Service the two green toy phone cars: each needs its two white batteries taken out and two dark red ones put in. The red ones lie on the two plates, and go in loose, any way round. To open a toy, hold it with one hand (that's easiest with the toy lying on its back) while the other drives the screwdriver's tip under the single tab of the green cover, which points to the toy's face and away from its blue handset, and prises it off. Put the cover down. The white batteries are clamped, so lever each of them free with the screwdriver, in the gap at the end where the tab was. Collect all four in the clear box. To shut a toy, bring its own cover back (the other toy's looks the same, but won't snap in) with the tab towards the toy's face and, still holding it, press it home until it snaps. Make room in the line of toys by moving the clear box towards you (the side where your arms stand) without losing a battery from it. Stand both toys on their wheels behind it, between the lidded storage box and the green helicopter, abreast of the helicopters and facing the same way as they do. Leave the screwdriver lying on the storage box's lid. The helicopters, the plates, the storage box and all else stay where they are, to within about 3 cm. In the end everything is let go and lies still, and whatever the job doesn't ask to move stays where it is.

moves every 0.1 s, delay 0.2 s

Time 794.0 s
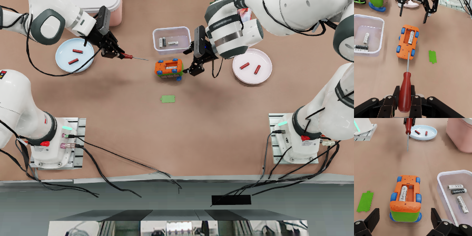C574 R502732381427569505505498600088e595596330 L440719383558580485506477403023e316609339

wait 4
R495509501500501500500
R490517501499503500500
R485527501499504500500
R480535502499504499500
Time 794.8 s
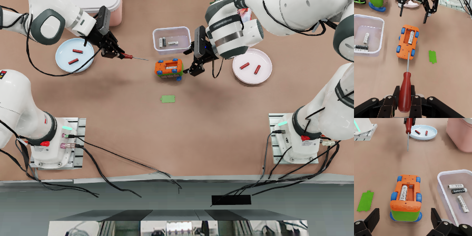C574 R502732380427568505506499600088e595596330 L440719383558580485506477403023e316609339

R478537504499503498500 L504498500501500504490
R477537505 L508496500501500508490
R478532505 L516493500501501516490
R480527504 L522492500502501525490
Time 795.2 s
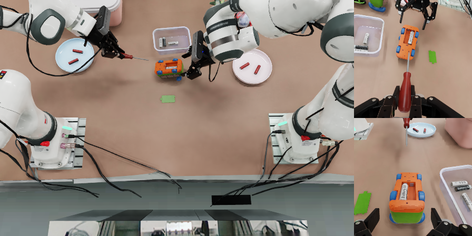C574 R499739380427568507509500600088e590599332 L440719383558580485506477403023e317609339

R485519504e476514498 L527492503504501534490
R489512504e481510495 L531494506507501542490
R492507505 L529497509508501542490
R494505505 L525499513510501539490
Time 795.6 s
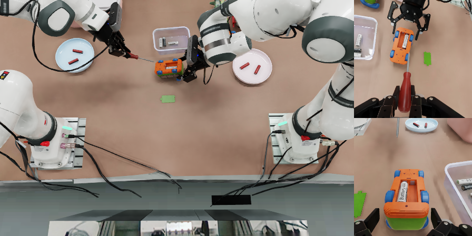C574 R496745380428569506509501600088e584603335 L448713380545587480507474404023e327603340

R494504505500502500460 L517501516510501532490
R495504505500502500460 L508502519509500526490
R495505504500502500460 L500502521508498519490e566489466
R496505502500501499460e490504493 L495501520507498514490e548494472
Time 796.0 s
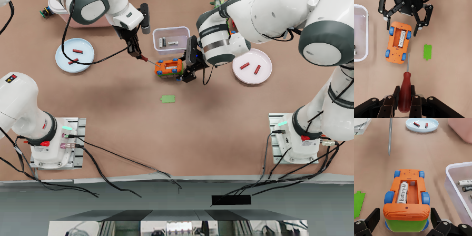C574 R495745380428569507509500600079e582604333 L459711378515597481510479403023e356593336

R498505501500501499460e491504493 L493500517505499510490
R500505500499500499460 L491500514503499508490
R501505499499500499460 L491500512503499507490
R502505499 L492499511504499507490
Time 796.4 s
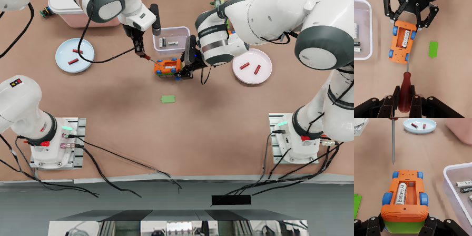C574 R493746381427568508510499599061e580604332 L461711380505599484513484402023e369591331

R503506499 L493498511504500507490
R503508499 L493497510505499508490
R503508499e493503495 L494497511505499509490
R503508499e493503494 L494497511505499510490
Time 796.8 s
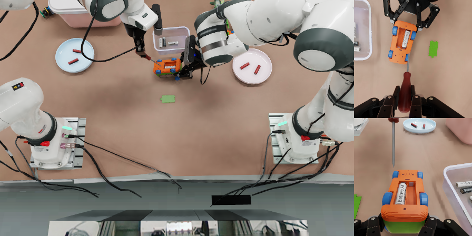C574 R493746381427568508510499599061e580605331 L462712380503599483512483402023e371591332

R504508498 L497498511505499510490
R505508497 L500500509504499509490
R505508497 L503503507502499508490
R505508497 L505506507501499507490
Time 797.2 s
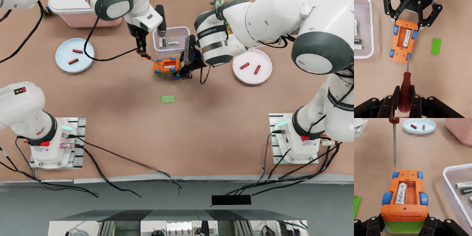C574 R493746381427568508510500599061e579605330 L463711381496599486513487402023e373592333

R505508497 L505509507501499506490
R505508497 L506510508501498505490
R505508497 L502507508501498504490
R505508497e495502495 L499503509502498504490
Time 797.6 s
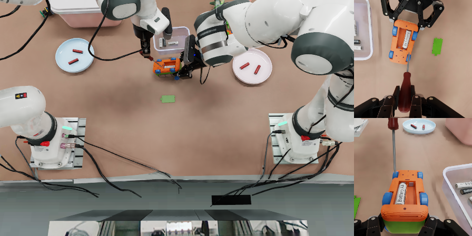C574 R493746381427568508510500599061e579605330 L465713380491599487513488402023e375595339

R505508497e495502495 L496500511502499503490
R505508497 L495498512503499503490
R506508496 L494497512504499503490
R506508496 L494497512504499503490
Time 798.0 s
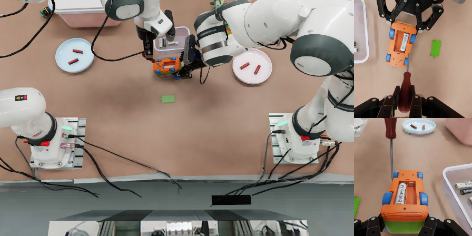C574 R492746382427568508511500599061e578605329 L467715379491598485514486402023e375597344

R506508496 L495498509503499503490
R506508496 L497499506
R506508496 L498500503
R506508496 L500500500
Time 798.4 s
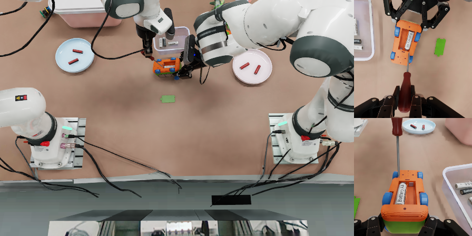C574 R492746382427568508511499599061e578605328 L466714382488599488514489402023e375597344

R506508496
R506508496
R506508496
R506508496 L500503500501500498490
R506508496 L500506500501500497490
R506508496 L501508500501500497490
R506508496 L502510500501501497490
R506508496 L503511500501501497490
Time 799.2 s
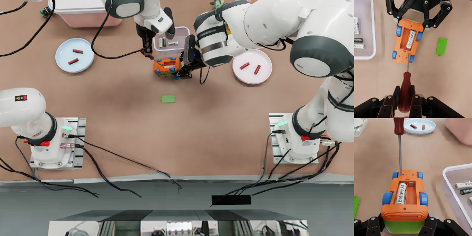C574 R492746382427568508511500599061e578605328 L466714382488599488515490402023e375597344

R506508496 L504512499
R506508496 L505513499
R506508496 L505513499
R506508496 L505513499
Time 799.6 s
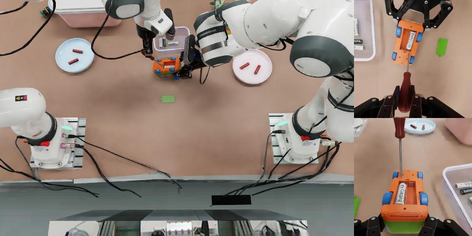C574 R492746382427568508511500599061e578605328 L466716382488599488514490401023e375598345

R506508496 L506513499
R506508496 L506512499
R506508496 L506511499
R506508496 L505508500
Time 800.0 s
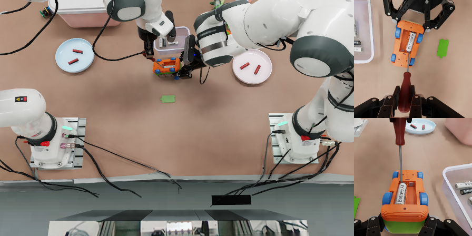C574 R492746382427568508511500599061e578605328 L467718382488599488514490401023e376599347

R506508496 L503506500
R506508496 L503504501
R506508496 L502503502
R506508496 L502502502
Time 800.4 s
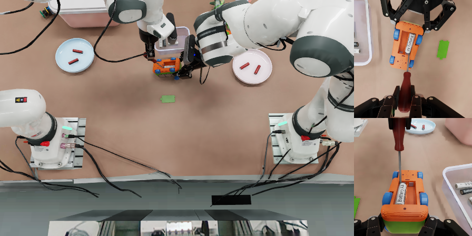C574 R492746382427568508511500599061e578605328 L468720381489599488514490401023e376600349

R506508496 L502502502
R506508496 L502502501
R506508496 L502502500
R506508496 L501501499
R506508496
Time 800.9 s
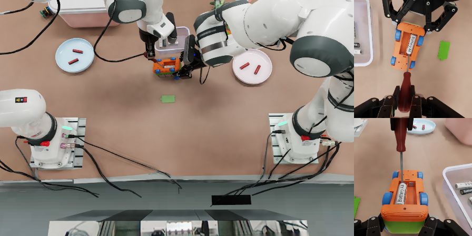C574 R492746382427568508511500599061e578605328 L468721382490599489514490401023e376600349

R506508496
R506508496
R506508496
R506507496 L499501499501500498490
R506508496 L498502499500500496490
R506508496 L496503499500500494490
R506507496 L495503500500500492490
R506507496 L495504499499500491490
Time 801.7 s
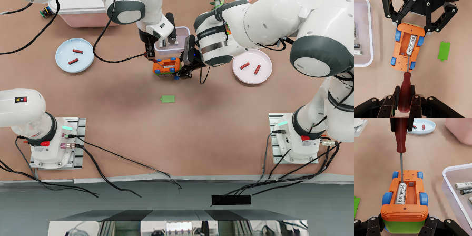C574 R492746382427568508511500599061e578605328 L468721382491599489514490401023e375599349

R506507496 L494504498498500492490
R506507496 L494504498498500492490
R506507496 L494504498498500492490
R506507496 L494504498499500492490
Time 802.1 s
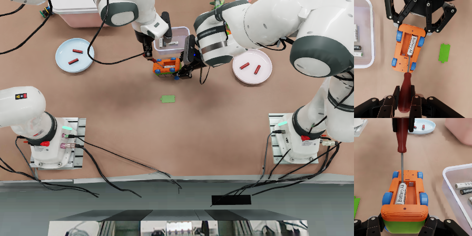C574 R492746382427568508511500599061e578605328 L467722383498599489513490401024e372598347

R506508496 L494505498499500492490
R506508496 L494505497499500492490
R506508496 L493505497499500493490
R506507496 L493505497498500493490
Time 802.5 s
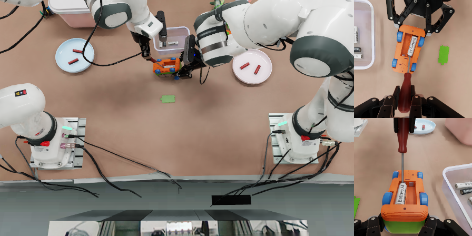C574 R492746382427568508511500599061e578605328 L466723383506599489512488402023e369597346

R506507496 L493506497498500493490
R506507496 L493506497498501493490
R506508496 L492506497498501493490
R506507496 L492507496498501493490
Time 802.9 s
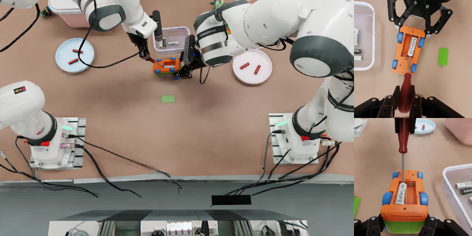C574 R492746382427568508511500599061e578605328 L465724383513598488512487402023e366596345

R506507496 L492507496497500493490
R506508496 L493507496497500492490
R506508496 L493507497496500492490
R506508496 L493508497496500492490
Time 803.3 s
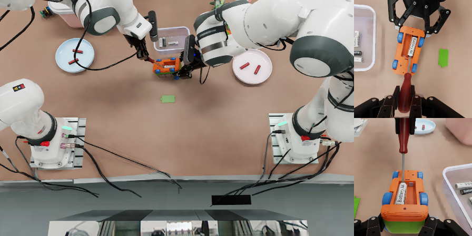C574 R492746382427568508511500599061e578605328 L464725384519598489510487401023e363596345

R506507496 L493508496495501492490
R506507496 L494508496495501492490
R506507496 L495507495495501491490
R506508496 L495507495495501492490
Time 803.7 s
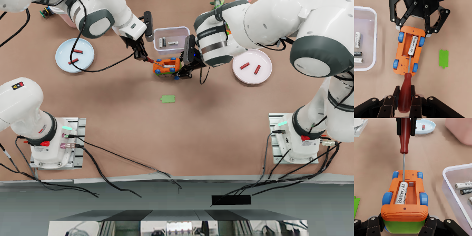C574 R492746382427568508511500599061e578605328 L463726384526596489509486401024e359597346

R506508496 L494506495495501492490
R506507496 L494506496496502493490
R506508496 L494505496496502493490
R506508496 L494505496496502493490
